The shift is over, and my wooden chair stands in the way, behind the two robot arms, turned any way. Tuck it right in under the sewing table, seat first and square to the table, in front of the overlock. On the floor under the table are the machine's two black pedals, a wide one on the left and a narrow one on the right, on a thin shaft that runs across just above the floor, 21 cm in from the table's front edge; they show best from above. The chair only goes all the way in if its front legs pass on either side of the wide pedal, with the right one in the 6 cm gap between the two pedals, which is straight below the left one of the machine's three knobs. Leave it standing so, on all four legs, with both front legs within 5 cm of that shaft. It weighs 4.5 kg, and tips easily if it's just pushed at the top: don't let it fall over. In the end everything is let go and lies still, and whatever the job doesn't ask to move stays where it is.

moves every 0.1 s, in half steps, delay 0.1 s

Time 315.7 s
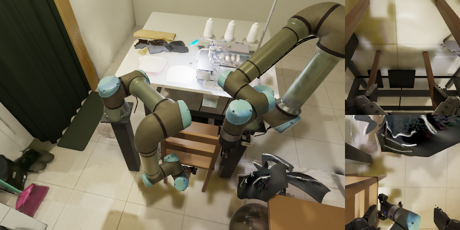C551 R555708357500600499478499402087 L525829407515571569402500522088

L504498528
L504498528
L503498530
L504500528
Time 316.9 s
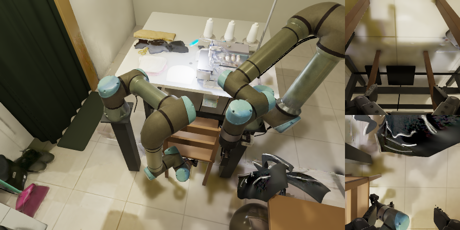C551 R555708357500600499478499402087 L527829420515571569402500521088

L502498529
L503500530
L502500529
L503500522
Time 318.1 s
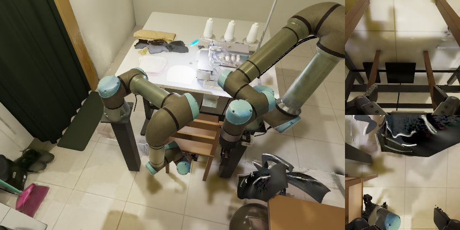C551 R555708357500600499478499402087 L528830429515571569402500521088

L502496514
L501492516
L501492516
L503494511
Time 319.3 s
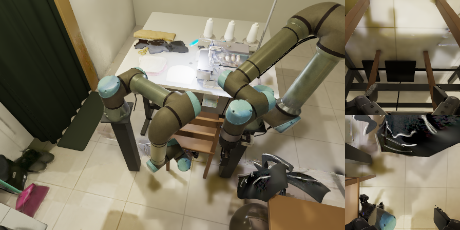C551 R555708357500600499478499402087 L529830434515571569402500521088

L499498504
L499500504
L500500506
L500500500
hold
L499502498
hold
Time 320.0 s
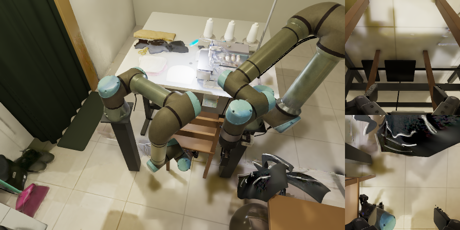C551 R555708357500600499478499402087 L529830434515571569402500521088

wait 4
L501500502
L502500506
L502500512
L501500516
L501498523
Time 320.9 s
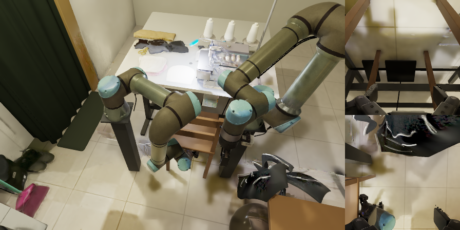C551 R555708357500600499478499402087 L529830435515571569402500522088

L502498527
L502498527
L504498526
L502498529
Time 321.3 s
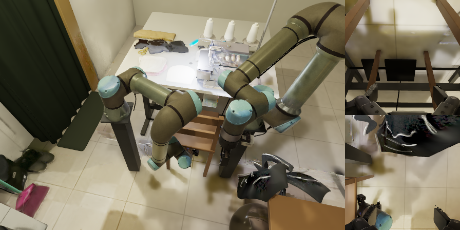C551 R555708357500600499478499402087 L530830438515571569402500521088

L503498530
L502498529
L504498528
L502498529
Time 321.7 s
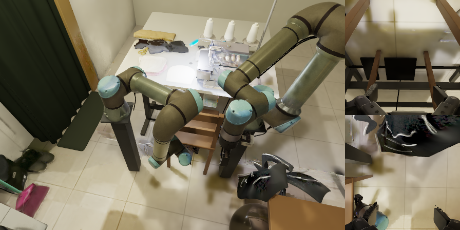C551 R555708357500600499478499402087 L531830443515571569402500521088

L504500528
L502500529
L502500529
L502498529
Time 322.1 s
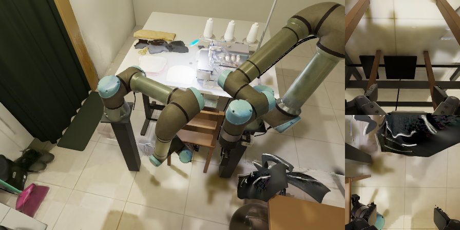C551 R555708357500600499478499402087 L532830447515571569402500521088

L502498527
L502498527
L502498527
L502498529
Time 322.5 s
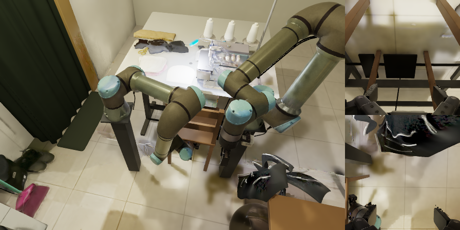C551 R555708357500600499478499402087 L532830451515571569402500521088

L504498528
L504500528
L502500529
L500500521
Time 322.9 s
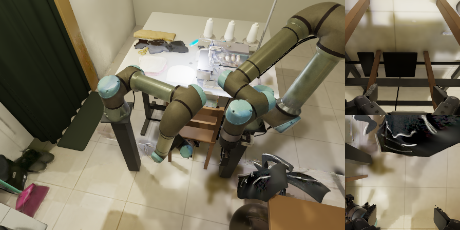C551 R555708357500600499478499402087 L533830455515571569402500521088

L499498519
L501498516
L502498520
L501500518
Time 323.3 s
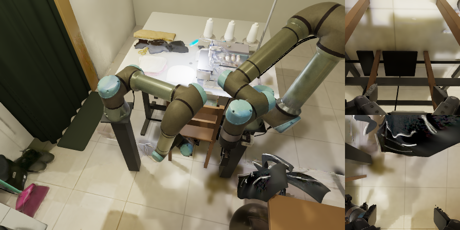C551 R555708357500600499478499402087 L534830458515571569402500521088

L501500518
L501500516
L498498515
L499498511
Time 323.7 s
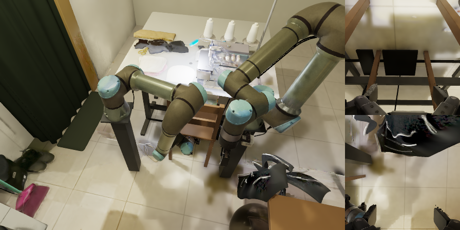C551 R555708357500600499478499402087 L534830460515571569402500522088

L498494513
L501492516
L501494516
L503496511
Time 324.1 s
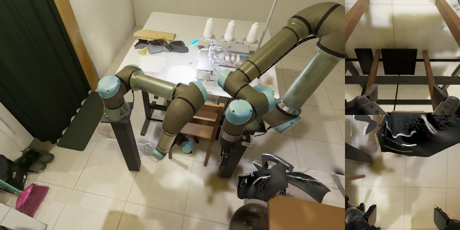C551 R555708357500600499478499402087 L534829463515571569402500521088

L503498510
L503500510
L502500512
L502502512
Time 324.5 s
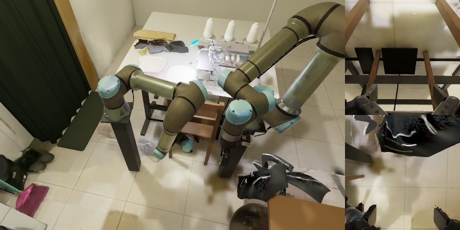C551 R555708357500600499478499402087 L534829464515571569402500522088

L501500510
L500500508
L500498506
L500498506
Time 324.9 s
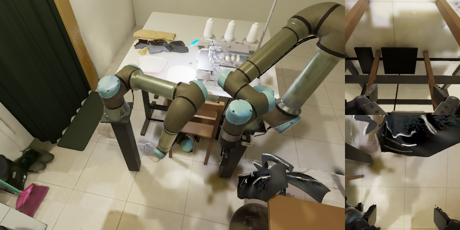C551 R555708357500600499478499402087 L534830465515571569402500521088

L499498504
L499500504
L500500500
hold
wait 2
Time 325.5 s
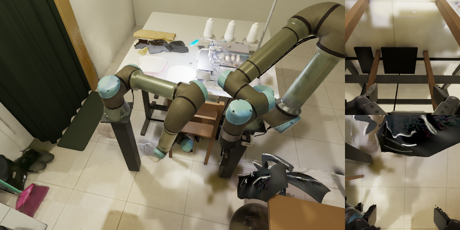C551 R555708357500600499478499402087 L534830465515571569402500521088

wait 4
L498502488
L496506478
L495502468
L493498469
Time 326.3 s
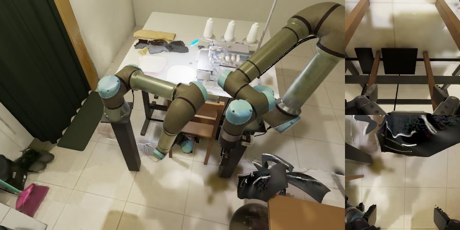C551 R555708357500600499478499402087 L534830462515571569402500522088

L494494475
L489462457
L485426438
L483400422
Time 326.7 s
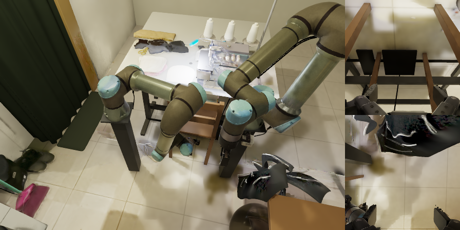C551 R555708357500600499478499402087 L532824454515571569402500522088

L482398426
L488436453
L494472481
hold
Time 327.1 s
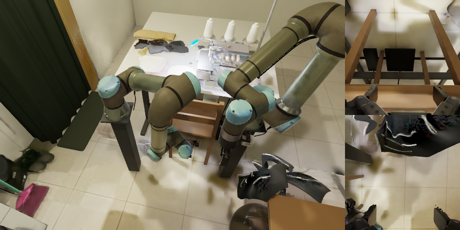C551 R555708357500600499478499402087 L530811444515571569402500522088

hold
hold
hold
hold
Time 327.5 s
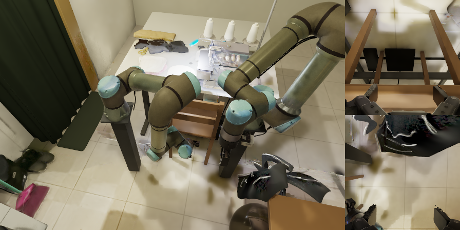C551 R555708357500600499478499402087 L530811444515571569402500522088

hold
hold
hold
hold
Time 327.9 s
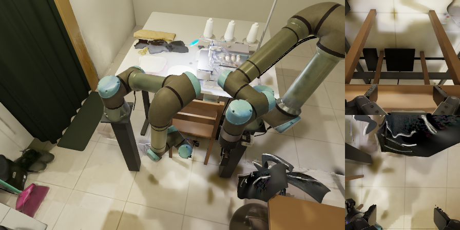C551 R555708357500600499478499402087 L530811444515571569402500521088

hold
hold
hold
hold
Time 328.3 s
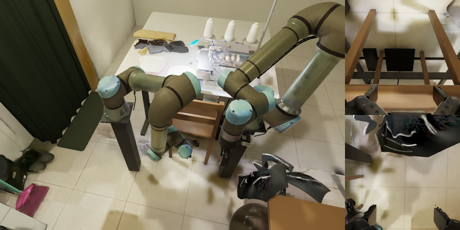C551 R555708357500600499478499402087 L530811444515571569402500521088

done
